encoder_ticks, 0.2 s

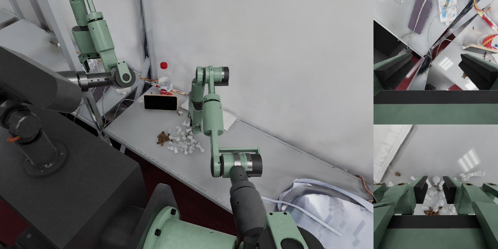R joints 160 -113 -89 -41 2 99 77, 500 44 52, 8 9 -99, -66 -74 -12, 28. L joints 9 107 -134 -101 81 143 18, 407 459 240, 0 0 -100, 66 -75 0, 75. Camera -109 -328 953, 52 35 -78, 56 -83 0
3867,768,1038,1583,2069,3178,2924,28,2153,3268,523,900,2965,3680,2252,75

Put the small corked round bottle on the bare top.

3864,772,1017,1594,2084,3164,2930,30,2153,3268,523,900,2965,3680,2252,75
